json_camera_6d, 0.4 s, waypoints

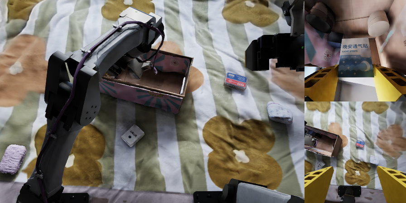R 269 -93 459, -2 -3 100, 100 -2 2, 93. L -138 -141 717, -60 10 79, -37 85 -39, 65. Camera 704, 3 -45 -89
{"right": {"position": [0.269, -0.093, 0.459], "rotation": [-0.019, -0.999, -0.033, 1.000, -0.020, 0.020], "gripper": 0.093}, "left": {"position": [-0.138, -0.141, 0.717], "rotation": [0.708, 0.526, 0.471, -0.371, 0.845, -0.385], "gripper": 0.065}}

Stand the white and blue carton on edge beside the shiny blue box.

{"right": {"position": [0.269, -0.093, 0.458], "rotation": [-0.020, -0.999, -0.034, 1.000, -0.020, 0.020], "gripper": 0.093}, "left": {"position": [-0.143, -0.133, 0.742], "rotation": [0.704, 0.562, 0.435, -0.366, 0.811, -0.456], "gripper": 0.062}}
